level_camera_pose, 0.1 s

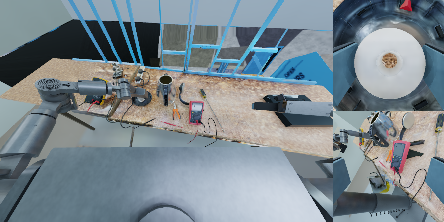R 407 347 240, -78 47 43, 63 66 42, 82. L -213 587 500, 4 91 42, 99 1 -13, 60. Base. Head 0 58. Camera 625, 0 85 53, 100 0 0
R602587310422547543563566542082 L447647375504591542599501487060 B500500500 E500500

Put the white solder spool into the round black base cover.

R602587310422546543562566542082 L447647375504591542599501487070
